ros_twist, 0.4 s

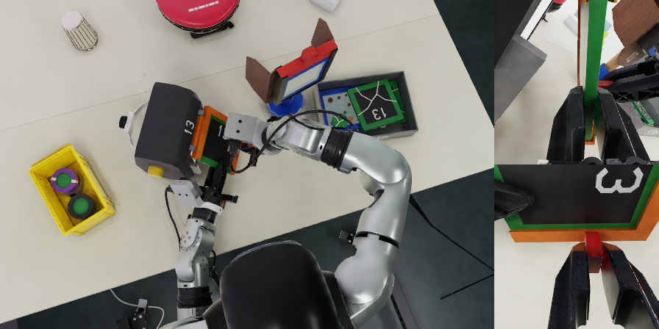R 326 -46 78, 25 47 -85, 88 -47 0, 10. L 302 12 87, 85 -52 -7, -36 -67 64, 7. Camera 81 20 955, 23 -7 -97, -28 -96 0

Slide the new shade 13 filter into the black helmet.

right_twist: {linear: {x: 0.000, y: 0.000, z: 0.000}, angular: {x: 0.00, y: 0.00, z: 0.00}}
right_gripper: {position: 0.000}
left_twist: {linear: {x: -0.003, y: 0.002, z: 0.001}, angular: {x: -0.01, y: -0.01, z: 0.00}}
left_gripper: {position: 0.024}
